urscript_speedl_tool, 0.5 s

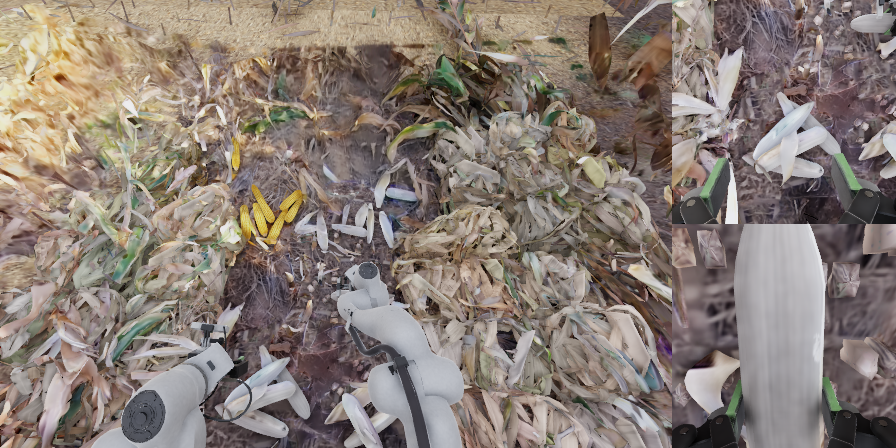R 113 1295 587, 0 99 15, 4 -15 99, 64. L -293 865 219, 1 88 47, 100 2 -6, 90. Camera 1547, 0 79 61, 100 0 0

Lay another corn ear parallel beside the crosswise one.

speedl(in_tool([-0.041, -0.192, -0.175, 0.12, 0.06, 0.61]), a=5) # right
rq_move(186) # right
speedl(in_tool([0.000, 0.000, 0.000, 0.00, 0.00, 0.00]), a=5) # left
rq_move(0) # left
